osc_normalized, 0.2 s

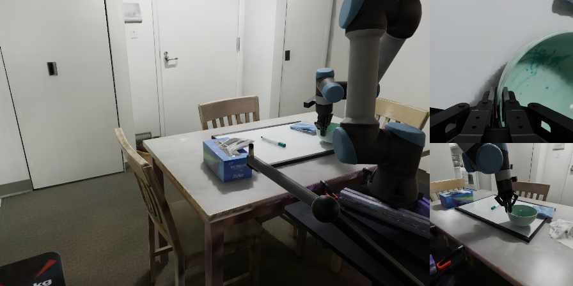R 468 -159 84, 5 -18 -98, 25 -95 19, 6. Camera -557 976 596, 82 -44 -37, -47 -88 0

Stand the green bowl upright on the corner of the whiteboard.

[0.000, -0.002, 0.004, 0.000, 0.000, 0.000, 0.01]
